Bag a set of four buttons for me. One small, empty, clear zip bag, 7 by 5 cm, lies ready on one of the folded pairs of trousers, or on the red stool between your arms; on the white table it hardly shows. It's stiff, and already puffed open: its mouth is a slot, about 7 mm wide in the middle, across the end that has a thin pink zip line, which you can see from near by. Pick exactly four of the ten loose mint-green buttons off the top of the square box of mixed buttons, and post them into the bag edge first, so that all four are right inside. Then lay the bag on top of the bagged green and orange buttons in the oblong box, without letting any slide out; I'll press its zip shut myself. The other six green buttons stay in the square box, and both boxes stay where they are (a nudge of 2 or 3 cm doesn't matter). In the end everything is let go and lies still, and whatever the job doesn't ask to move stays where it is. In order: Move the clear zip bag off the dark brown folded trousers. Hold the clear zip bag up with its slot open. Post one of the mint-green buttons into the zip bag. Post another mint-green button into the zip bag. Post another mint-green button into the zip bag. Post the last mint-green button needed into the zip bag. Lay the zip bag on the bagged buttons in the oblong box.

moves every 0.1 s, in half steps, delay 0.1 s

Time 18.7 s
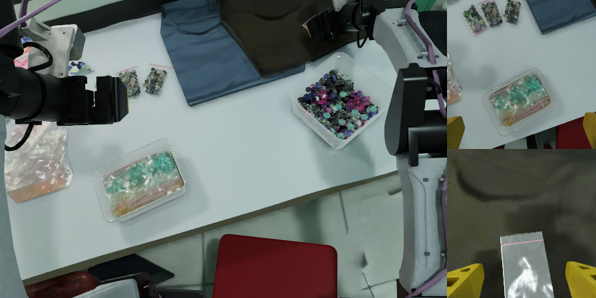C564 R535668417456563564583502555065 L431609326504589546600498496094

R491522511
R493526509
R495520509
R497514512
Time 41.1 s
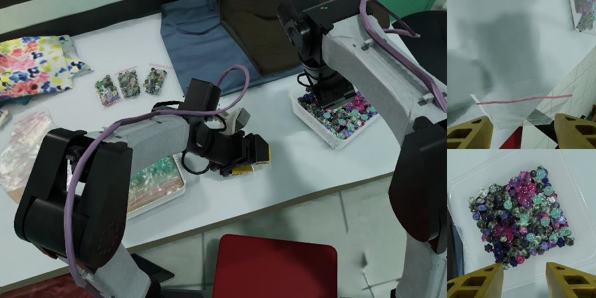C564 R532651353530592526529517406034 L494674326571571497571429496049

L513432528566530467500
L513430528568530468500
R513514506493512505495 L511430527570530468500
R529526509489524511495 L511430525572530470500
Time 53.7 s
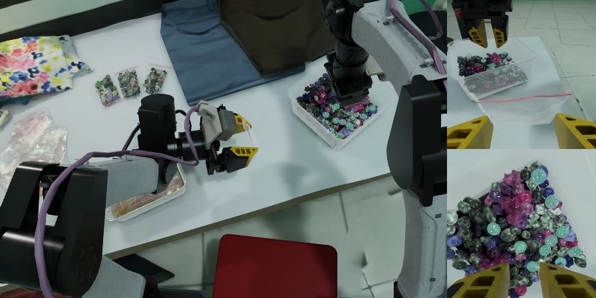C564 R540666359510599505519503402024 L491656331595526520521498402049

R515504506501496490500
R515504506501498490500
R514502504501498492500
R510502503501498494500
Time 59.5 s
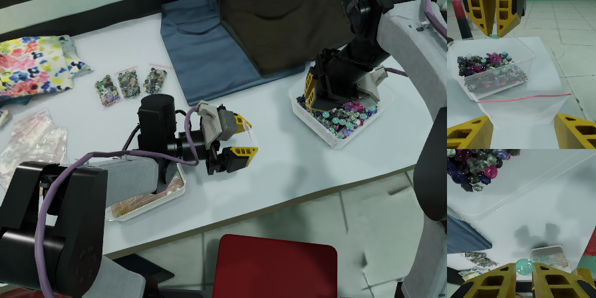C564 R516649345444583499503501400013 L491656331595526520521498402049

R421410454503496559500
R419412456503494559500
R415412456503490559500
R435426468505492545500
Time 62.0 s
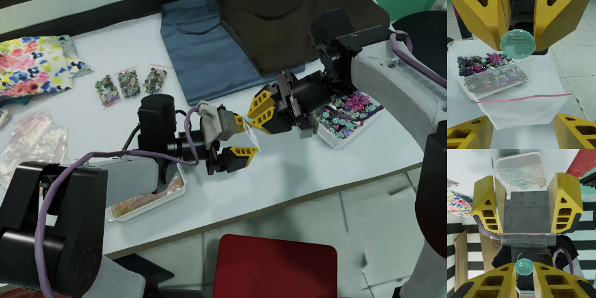C564 R490639331411542485516499401013 L491656331595526520521498402049

R496486500
R498490500
R500490502
R500492502
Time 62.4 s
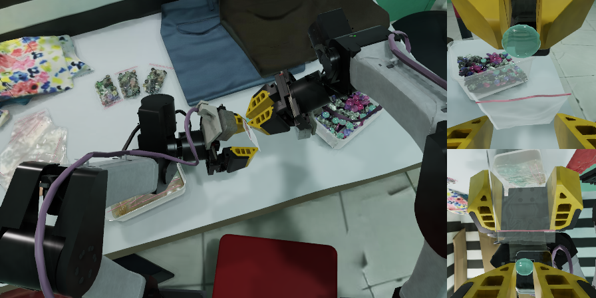C564 R490639331410541485516499401013 L491656331595526520521498402048

R500492500
R500492500
R500492500
R500492500
R500496500
hold
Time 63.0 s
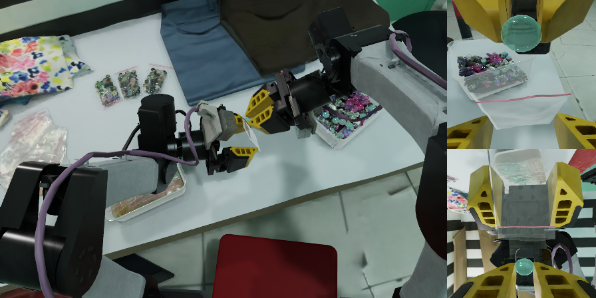C564 R490638331410541485516500401013 L491656331595526520521498402048

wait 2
R498504500
R494508499500498500500
R492510497
R492516497500496500500
R490520497
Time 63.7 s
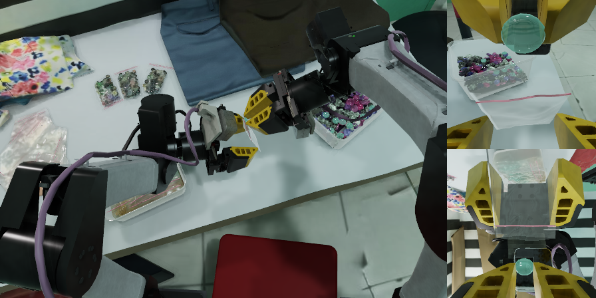C564 R489637331410541484517501402013 L491656331595526520521498402048

R492522497
R496522498
R500522498494498497500
R502524496492500497500
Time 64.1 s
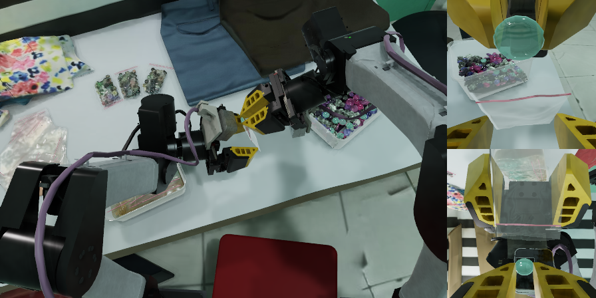C564 R488637331410541484519503402013 L491656331595526520521498402048

R502524496492500497500
R502522498494500497500
R502522498494500497500
R502522498494500497500
R502520498
R500516500
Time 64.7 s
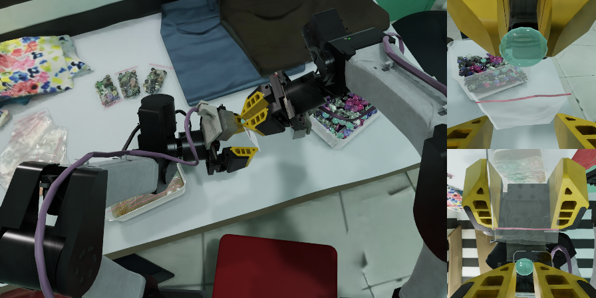C564 R488639330410541484519501402013 L491656331595526520521498402048

R500508500
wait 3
R502504502
R502506502
R502510502
R502512500
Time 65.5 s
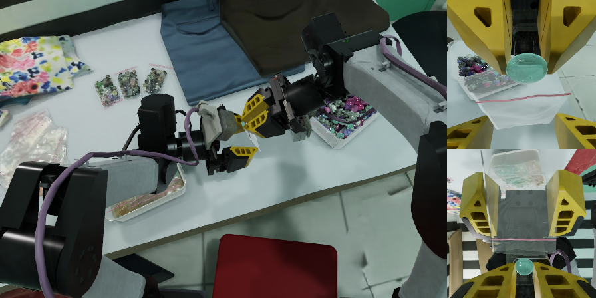C564 R488640330410541483519500402013 L491656331595526520521498402048

R502510502
R502506502
R502504502500500500514
R502502502500500500512
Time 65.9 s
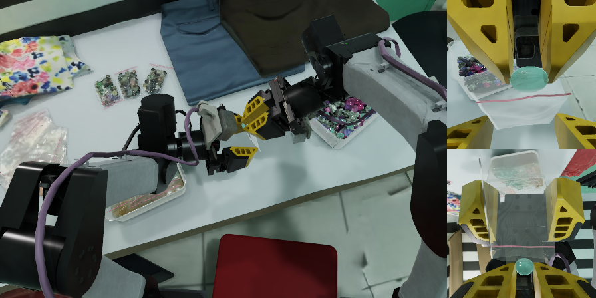C564 R488641330411541483519500402018 L491656331595526520521498402048

R502502502500500500507
hold
hold
hold
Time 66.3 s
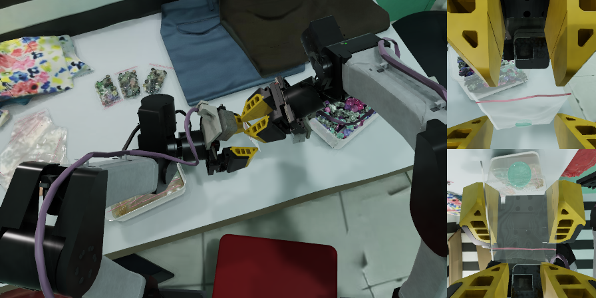C564 R488642330411541483519500402025 L491656331595526520521498402048

R502490502
R500484502
R521478512505506489500
R541472525509510477500
R564480540512516463500
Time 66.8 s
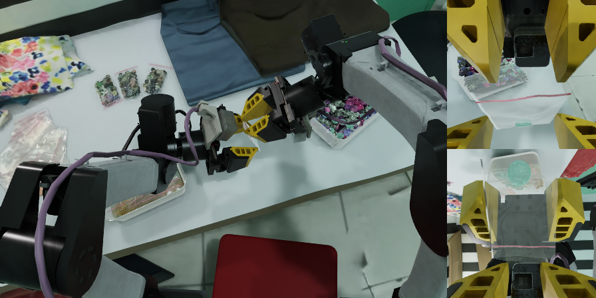C564 R489641331412544484518500402025 L491656331595526520521498402048

R581490548515518455500
R565502530510514463500
R565514528507510459500
R569522532507510455500
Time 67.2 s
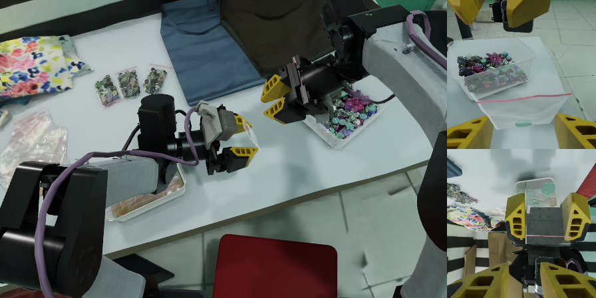C564 R499640338420560494511504401025 L491656331595526520521498402048

R559514533506508462500
R568522536507508459500
R574528539505508454500
R563524533505506460500
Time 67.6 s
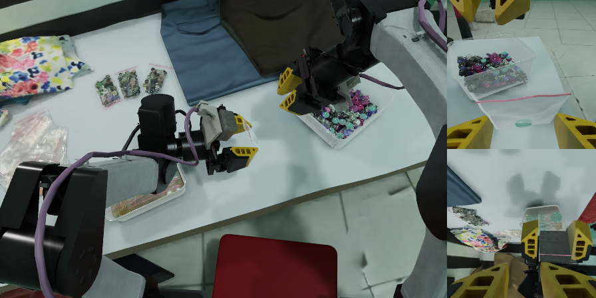C564 R507643344433574500508507401025 L491656331595526520521498402048

R570526536505506458500
R574530537505504454500
R567524534505504460500
R572526535503502456500
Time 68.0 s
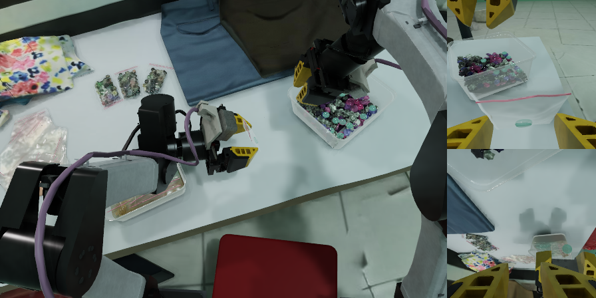C564 R516647351448585504508509401025 L491656331595526520521498402048

R578528537502502452500
R567522532503500458500
R573528533501500454500
R581532532500498452500
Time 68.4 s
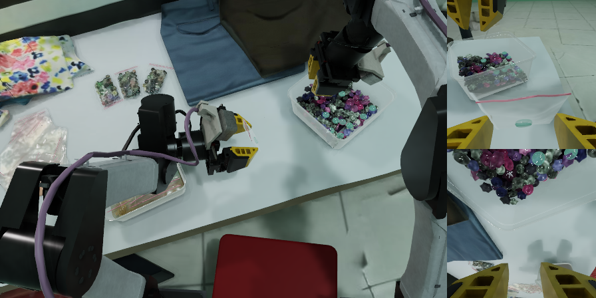C564 R524651357464593505510509401025 L491656331595526520521498402048

R571524530501500458500
R577532531501498454500
R575530527499498454500
R569526530501498458500
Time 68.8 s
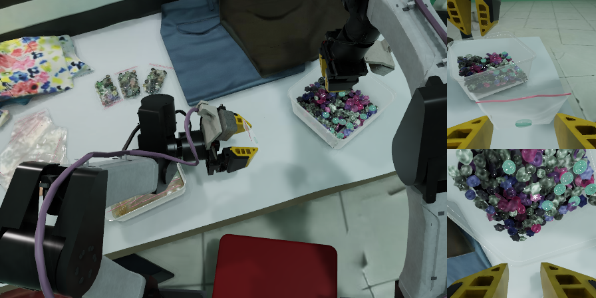C564 R532657363482598505513508401025 L491656331595526520521498402048

R563526526501496460500
R558524517500496464500
R552520516500498466500
R547514516502498470500
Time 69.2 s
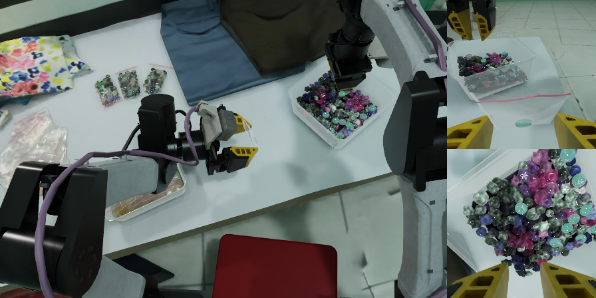C564 R538662366497600505517505402025 L491656331595526520521498402048

R539508515503498476500
R531506510503498478500
R525506511502498480500
R523510511502498480500
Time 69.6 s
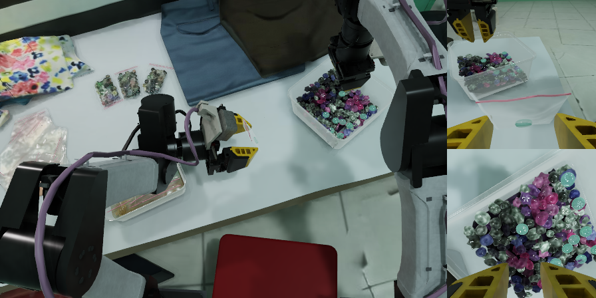C564 R541664367505600505519504402025 L491656331595526520521498402048

R521516511502498482500
R521514511502498482500
R517510508502498484500
R514510504502498486500
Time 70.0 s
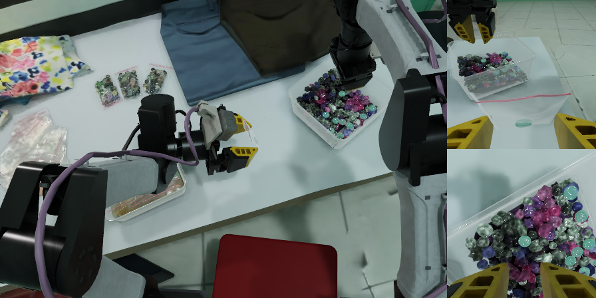C564 R543666368509599505520503402025 L491656331595526520521498402048

R510508501501498488500
R508504501501500490500
R508498501501500492500
R506496503501500492500
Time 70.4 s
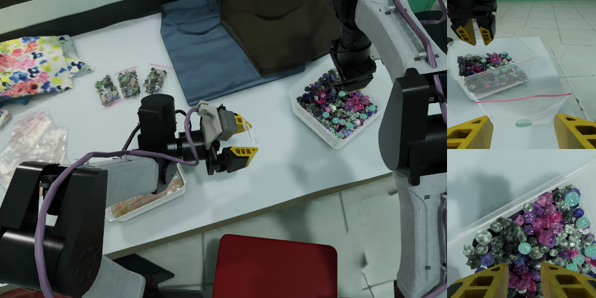C564 R544667369511599505521503402025 L491656331595526520521498402048

R504496500501500494500
R502498500
hold
hold
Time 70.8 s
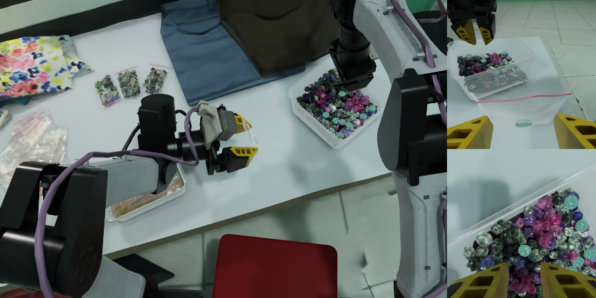C564 R544667369514599506521503402025 L491656331595526520521498402048

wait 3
R496504502
R490510501
R488522501
R484534500
R486544498
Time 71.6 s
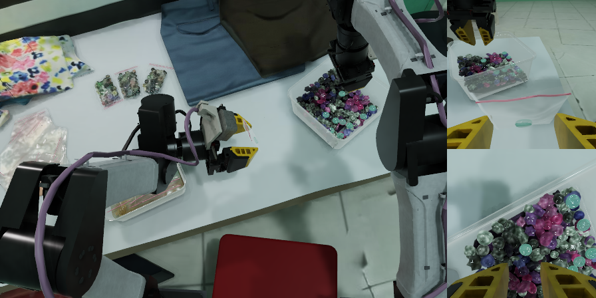C564 R543668369514599506522503402025 L491656331595526520521498402048

R488546497
R492540501
R492534503
R494532501
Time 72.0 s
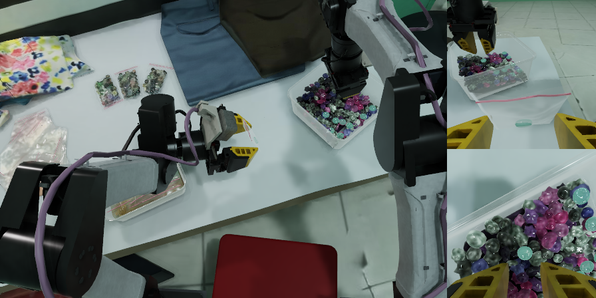C564 R542673369514599506522503402025 L491656331595526520521498402048

R494532499
R496530500
R496528500
R498524498
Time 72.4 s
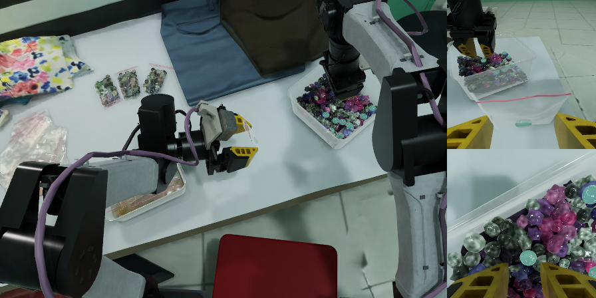C564 R541675369514599506522503402025 L491656331595526520521498402048

R498522496
R499520494
R499518494
R499518494
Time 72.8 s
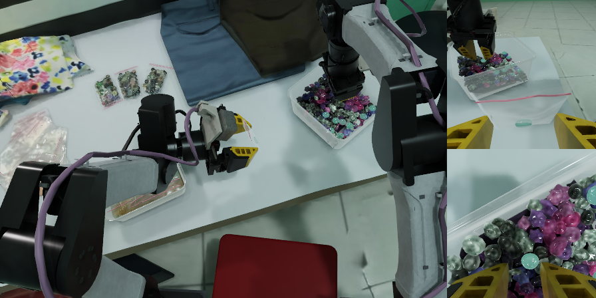C564 R541676369514599507522504402025 L491656331595526520521498402048

R499518494
R497518494
R499518494
R499516494
R499516494
R499516494
R499516494
R499516494
R499516492
R499516492
R497494490496492500500
R495472487496486500500
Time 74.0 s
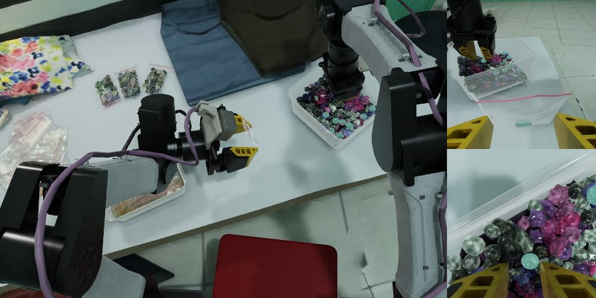C564 R541676369515599507521504402025 L491656331595526520521498402048

R488460479494472501500
R481446470492460501500
R472444461494452501500
R469440454498448504500
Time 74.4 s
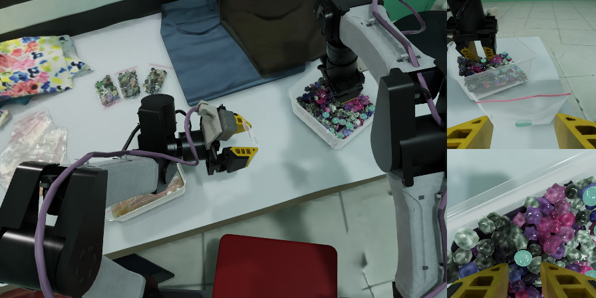C564 R540676366515599504534498406025 L491656331595526520521498402048

R476440467502460504500
R476444479505462507500
R478454485507464507500
R482464484505470507500
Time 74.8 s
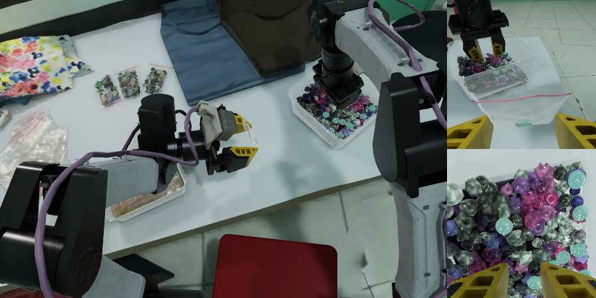C564 R537673360515599503551495414025 L491656331595526520521498402048

R479462488507470507500
R478458495509472507500
R480458496509476507500
R480458496511482507500
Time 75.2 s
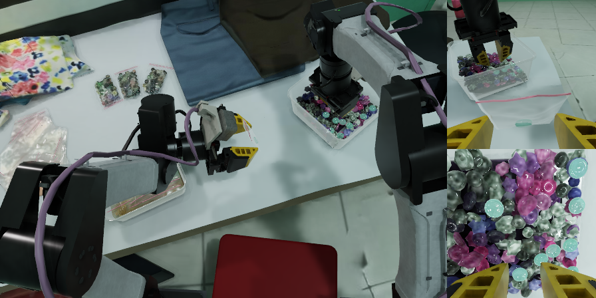C564 R535674357514599502561494421025 L491656331595526520521498402048

R483462494511486507500
R483464492509488507500
R480464496511490507500
R484464500511492507500
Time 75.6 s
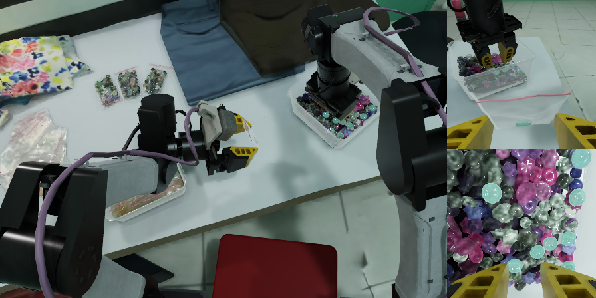C564 R534674355513599503564494423025 L491656331595526520521498402048

R485462504511494507500
R489460509511496507500
R491458509509496505500
R491458507509496505500
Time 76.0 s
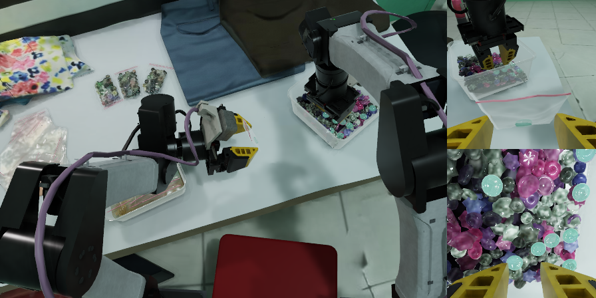C564 R534675354513599504565494424025 L491656331595526520521498402048

R491458507509496505500
R491462505509496505500
R493472505505496505500
R498488502
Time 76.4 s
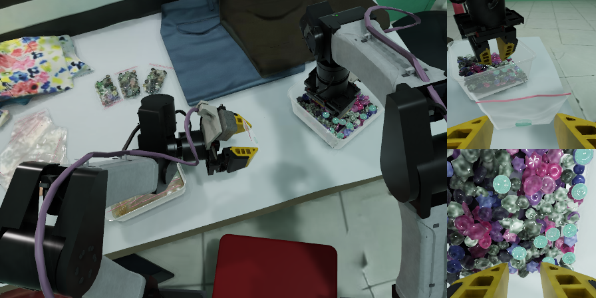C564 R533670355511599508566499425025 L491656331595526520521498402048

hold
R500506498
R502504500
R502504500
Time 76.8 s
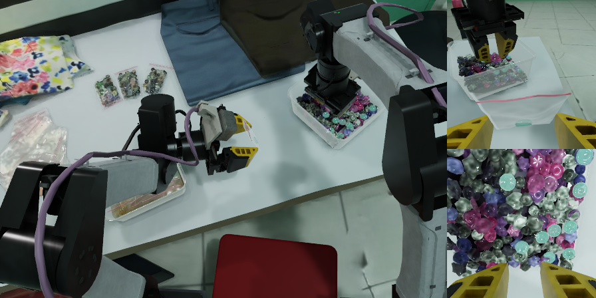C564 R532669355510599508567499425025 L491656331595526520521498402048

R502504502
R502506500
R502506500
R502508500
R502506500
R502506500
R500520500
R498532500
R496542500
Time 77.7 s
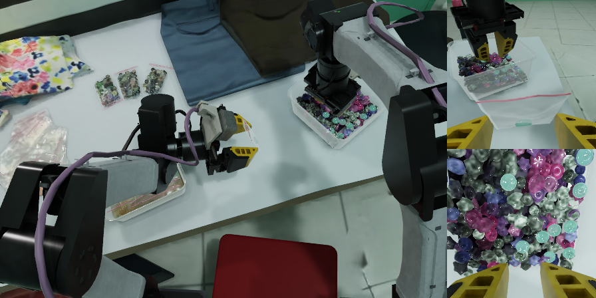C564 R532669356510599509567500425025 L491656331595526520521498402048

R494548497
R495548493
R495542495
R493538495
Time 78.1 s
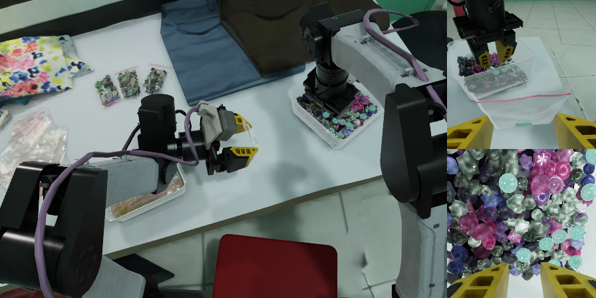C564 R532673356510599508567500425025 L491656331595526520521498402048

R492536497
R493536495
R495534493
R497530492
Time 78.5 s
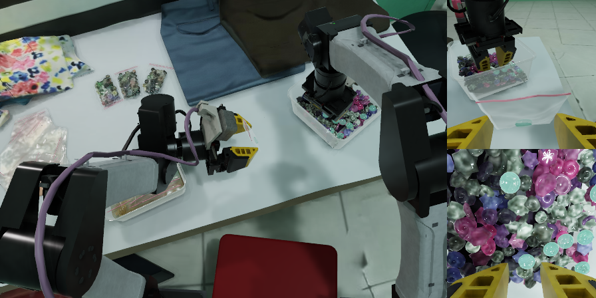C564 R532676356510599509567500426025 L491656331595526520521498402048

R497528494
R497524494
R497524492
R497522492
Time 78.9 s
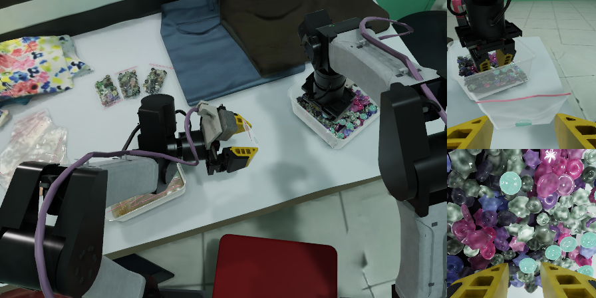C564 R532676356510599509567501426025 L491656331595526520521498402048

R497522490
R497518492
R496512496
R498506498
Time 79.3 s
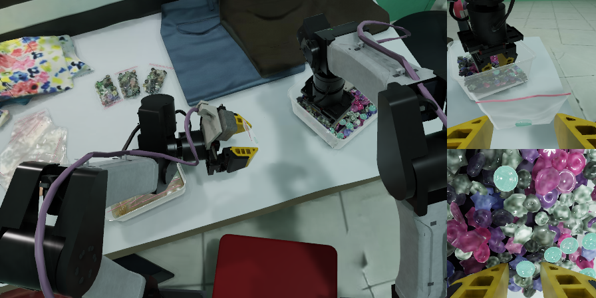C564 R531678355510599508567499426025 L491656331595526520521498402048

R498506498
R498506498
R498506496
R498506496
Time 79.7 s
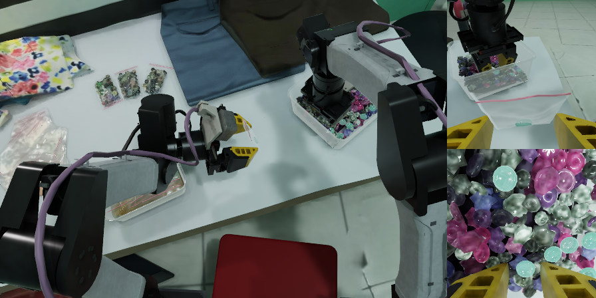C564 R531678355510599508566499425025 L491656331595526520521498402048

R498506496
R498506496
R498506496
R498506496
R498506496
R498506496498500500495
R498506496498500500495
R500506496498500500494
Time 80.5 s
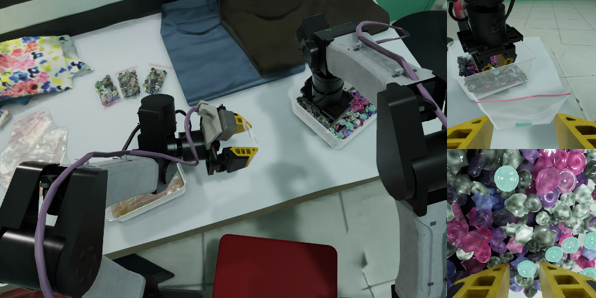C564 R531678356511599509566500425021 L491656331595526520521498402048

R501506494498500500494
R503506494496500500494
R503506492496500500494
R503504492496500502494
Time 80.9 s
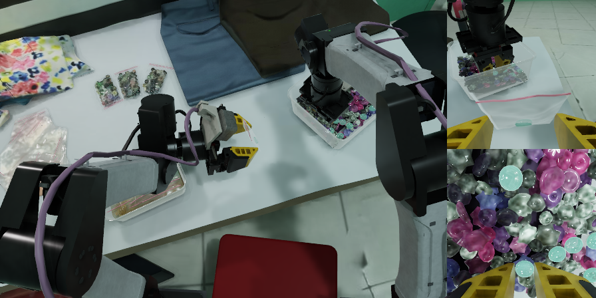C564 R531678356511599510567500425014 L491656331595526520521498402048

R503506492496500500495
R503506492496500500495
R503504492496500500495
R501482492495508509507
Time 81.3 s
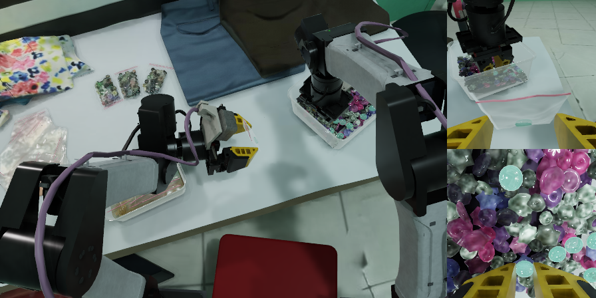C564 R531678356511599510567500425013 L491656331595526520521498402048

R497460490494516519500
R491438487492524531500
R486418484493530541500
R483398490494532548500
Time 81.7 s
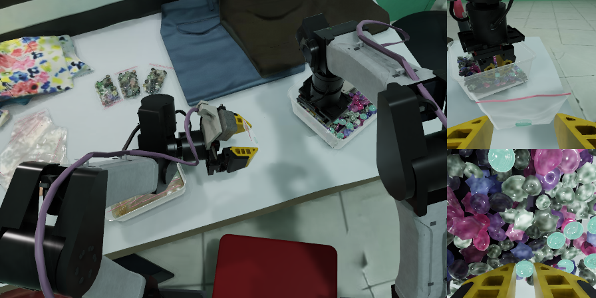C564 R528677353501600503561502421013 L491656331595526520521498402048

R477382491498534550500
R467370490502532553500
R459364485504532555500
R454366481502530555500
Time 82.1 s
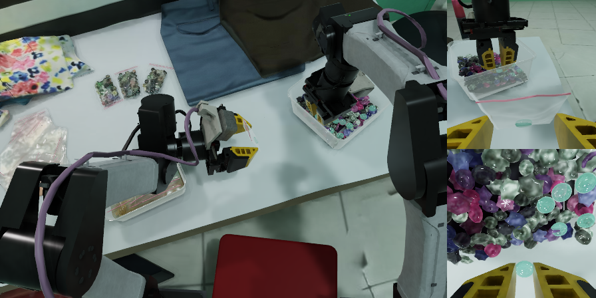C564 R525669350479598498546508412013 L491656331595526520521498402048

R451372474497528556500
R445382467493526558500
R446388463491524557500
R446392461489522557500
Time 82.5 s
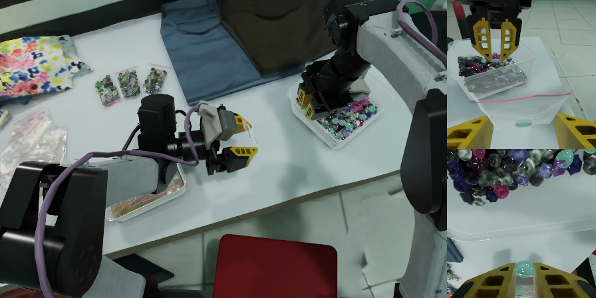C564 R516659346456589497532512406013 L491656331595526520521498402048

R444392461489522559500
R442390461489518559500
R440390463489516559500
R437390468489512559500
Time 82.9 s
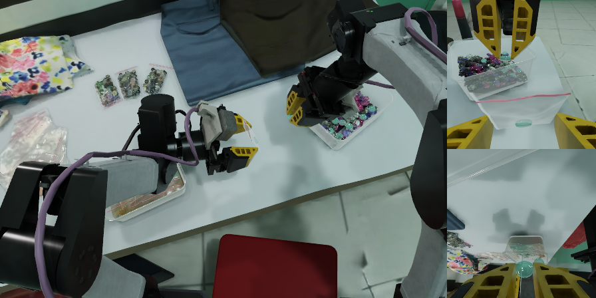C564 R508652339435575492520507402013 L491656331595526520521498402048

R435392468489510561500
R431398468487504557500
R433406468490500553500
R452412480497500542500
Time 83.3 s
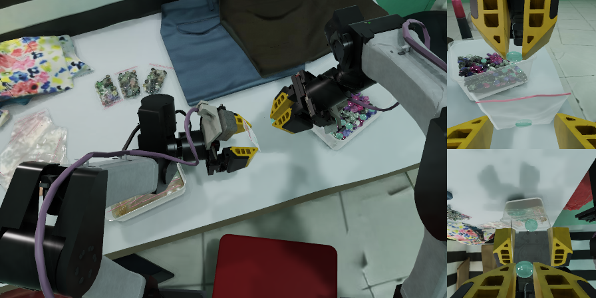C564 R498646334419557486516498401013 L491656331595526520521498402048

R462426483498500538500
R469434488500500534500
R475438491503498529500
R476444495508496521500
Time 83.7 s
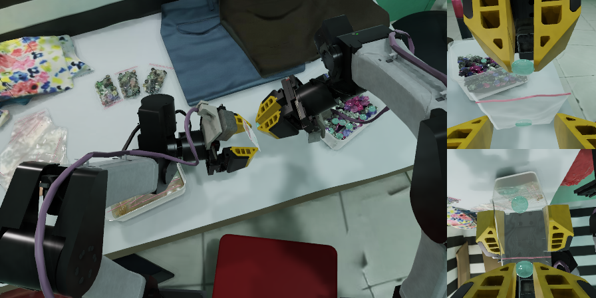C564 R493645331413545482516493402013 L491656331595526520521498402048

R480450500510496517500
R482458500511496513500
R484464500509496511500
R488470501507498509500
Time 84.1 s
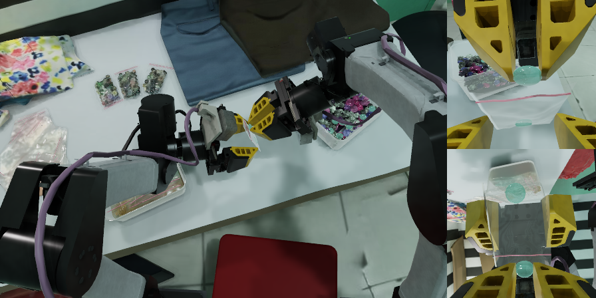C564 R490644331412543481518495402013 L491656331595526520521498402048

R486474500507498509500
R486476498507496509500
R488476499507496509500
R490476497505496509500
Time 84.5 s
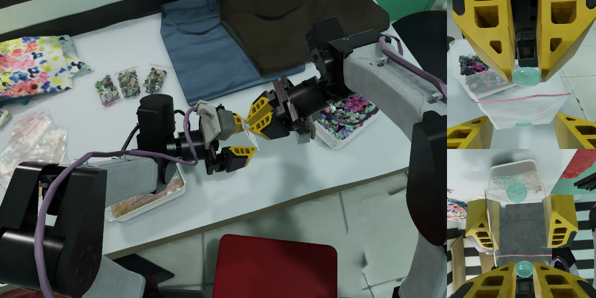C564 R490644331411543481518495402013 L491656332594526520522498402048

R490476497505496509500
R490476497505496509500
R490476497505496509500
R490476497505496509500
R490476497505498509500
R490476497505498509500
R490476497505498507500
R492478497503498506500
R492480497503498506500
